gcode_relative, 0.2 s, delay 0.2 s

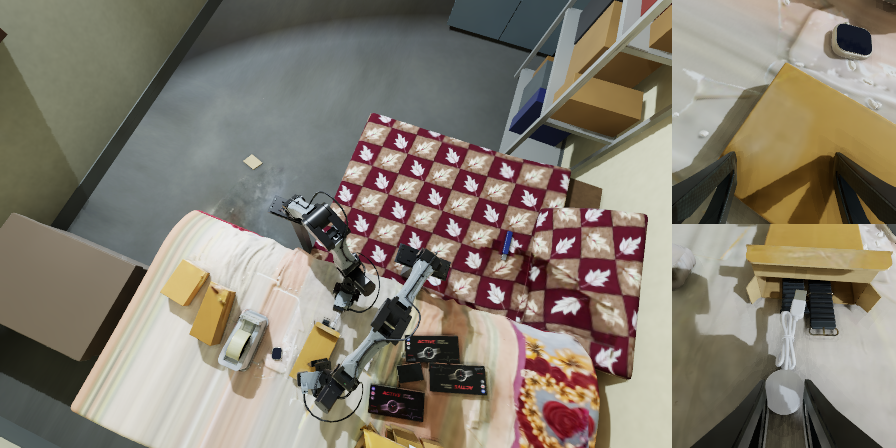R 283 45 49, 75 3 -66, 5 -100 1, 27. L 552 29 51, 24 -56 -80, -89 -45 5, 71. Camera 326 39 1331, -27 -11 -96, -37 93 0

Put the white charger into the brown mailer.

T1 G91 G1 X17.9 Y-1.9 Z-1.4 A0.0 B0.3 C-0.2 S19.9
T2 G91 G1 X-0.1 Y-0.4 Z0.0 A0.0 B0.0 C0.0 S70.9
